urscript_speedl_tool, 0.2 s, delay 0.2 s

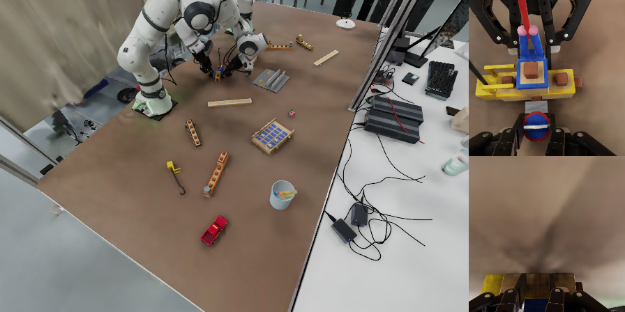R -85 829 1238, -70 71 9, -13 0 -99, 31. L -164 823 1249, 43 90 -8, -17 0 -99, 32. Camera 850, -1 82 58, 100 1 0

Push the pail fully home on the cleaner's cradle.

speedl(in_tool([0.000, 0.000, 0.000, 0.00, 0.00, 0.00]), a=5) # right
rq_move(163) # right
speedl(in_tool([-0.004, 0.000, -0.004, 0.01, 0.00, -0.01]), a=5) # left
rq_move(131) # left
